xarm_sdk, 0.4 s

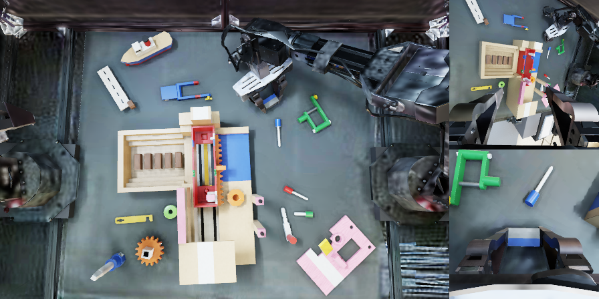R 212 -119 15, -41 -29 -86, -57 82 -1, 40. L 59 255 393, 12 -49 -86, 19 -84 50, 61. Camera 0 1 699, 12 0 -99, 1 -100 0
right.set_servo_cartesian([212.4, -118.5, 14.8, -179.5, -30.4, -145.8])
right.set_gripper_position(555)
left.set_servo_cartesian([59.3, 255.0, 393.4, 149.7, -0.4, 12.9])
left.set_gripper_position(850)

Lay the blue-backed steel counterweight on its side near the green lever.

right.set_servo_cartesian([209.4, -122.3, 61.4, -179.5, -30.2, -145.9])
right.set_gripper_position(0)
left.set_servo_cartesian([59.3, 255.0, 393.2, 149.8, -0.4, 12.9])
